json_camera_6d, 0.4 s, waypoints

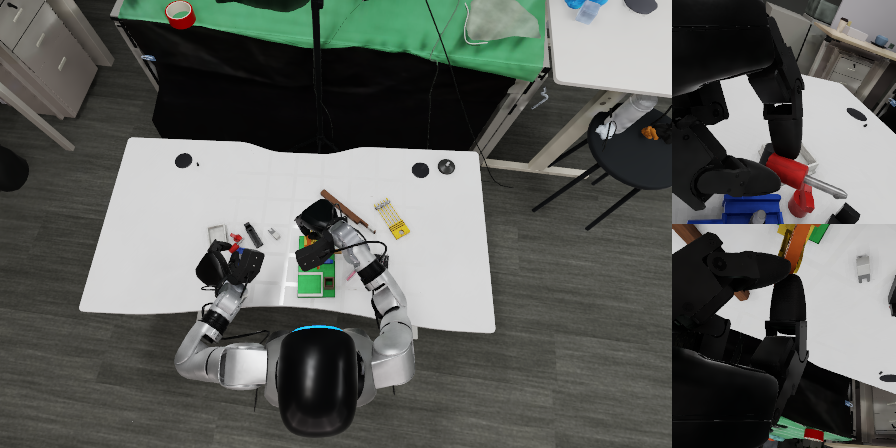R -70 25 1010, -17 36 92, -80 -59 8, 0, tips 6 84 128, 5 91 124, -42 45 65. L -294 77 1040, 9 -25 96, 66 74 13, 13, tips 16 -75 124, 14 -94 129, -36 -43 61. Camera 1091, 0 -36 -93
{"right": {"position": [-0.070, 0.025, 1.010], "rotation": [-0.571, 0.724, -0.387, -0.803, -0.591, 0.078], "gripper": 0.000, "thumb": [0.006, 0.084, 0.128], "index": [0.005, 0.091, 0.124], "middle": [-0.042, 0.045, 0.065]}, "left": {"position": [-0.294, 0.077, 1.040], "rotation": [0.746, -0.626, -0.229, 0.661, 0.739, 0.134], "gripper": 0.013, "thumb": [0.016, -0.075, 0.124], "index": [0.014, -0.094, 0.129], "middle": [-0.036, -0.043, 0.061]}}

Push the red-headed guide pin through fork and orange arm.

{"right": {"position": [-0.074, 0.007, 1.047], "rotation": [-0.574, 0.732, -0.367, -0.804, -0.588, 0.085], "gripper": 0.000, "thumb": [0.006, 0.084, 0.128], "index": [0.005, 0.091, 0.124], "middle": [-0.042, 0.045, 0.065]}, "left": {"position": [-0.224, 0.055, 1.038], "rotation": [0.950, -0.206, -0.235, 0.292, 0.854, 0.430], "gripper": 0.000, "thumb": [0.016, -0.075, 0.124], "index": [0.014, -0.094, 0.129], "middle": [-0.036, -0.043, 0.060]}}
